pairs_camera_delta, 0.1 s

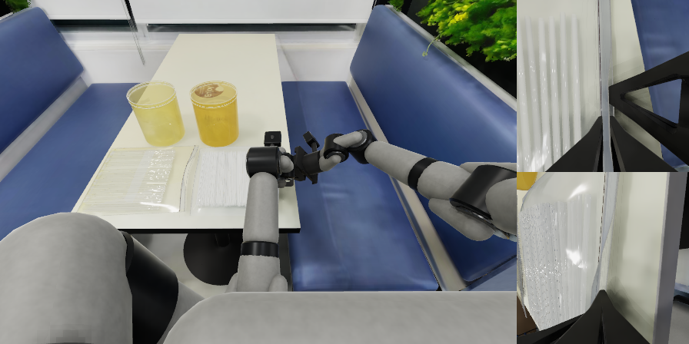R 70 2 750, -73 23 64, 65 52 55, 0. L 53 16 725, 18 14 97, 98 -2 -18, 6. Base. Camera 560, 0 -69 -73

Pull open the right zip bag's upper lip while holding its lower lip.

R: position x=+2 y=+5 z=+4 rotation rx=-0.5 ry=+0.0 rz=+0.3 | L: position x=+1 y=-2 z=-6 rotation rx=-0.6 ry=+0.9 rz=-0.4 grip=-6 | base forward=+0 left=+0 turn_left=+0.0
